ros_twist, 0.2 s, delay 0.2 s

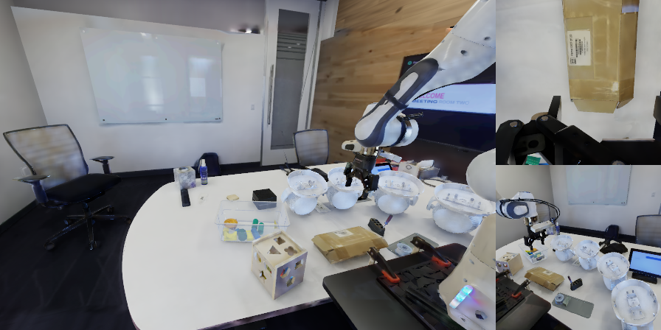R 407 -5 285, 3 1 -100, -100 7 -3, 88. Camera -150 634 655, 89 -29 -35, -29 -96 3

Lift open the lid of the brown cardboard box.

twist: {linear: {x: -0.002, y: 0.001, z: 0.000}, angular: {x: 0.00, y: 0.00, z: 0.00}}
gripper: {position: 0.088}
